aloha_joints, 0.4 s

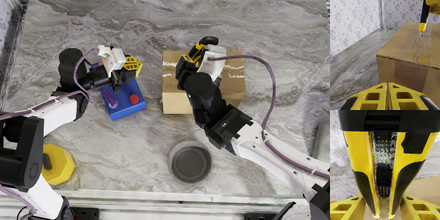R joints 44 91 60 9 34 34, 394 -47 236, 94 15 -31, 3 -93 -36, 35. L joints -10 104 49 41 56 12, 413 103 172, 41 -90 -14, -91 -42 0, 0. Camera -3 -5 935, 35 3 -94, 4 -100 -2
[-0.173, 1.822, 0.861, 0.718, 0.980, 0.216, 0.00, 0.775, 1.580, 1.041, 0.162, 0.585, 0.601, 0.37]

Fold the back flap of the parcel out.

[-0.173, 1.822, 0.861, 0.718, 0.980, 0.216, 0.00, 0.682, 1.470, 0.966, 0.139, 0.469, 0.540, 0.00]
